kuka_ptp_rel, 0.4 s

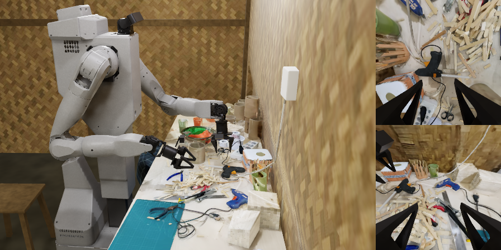R joints 30 -4 -3 125 -3 -27 -1, 449 -260 150, 93 -3 -37, -2 -100 4, 89. L joints 36 14 -48 -85 -49 37 87, 591 -62 129, 10 -22 -97, -99 12 -12, 67. Camera 582 -1752 883, -10 93 -34, 99 10 0

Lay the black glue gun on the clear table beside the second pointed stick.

R: GRIP(89.0)
L: PTP_REL {A1 5.50, A2 -4.15, A3 -6.27, A4 11.78, A5 2.07, A6 -7.75, A7 0.24}
L: GRIP(67.6)
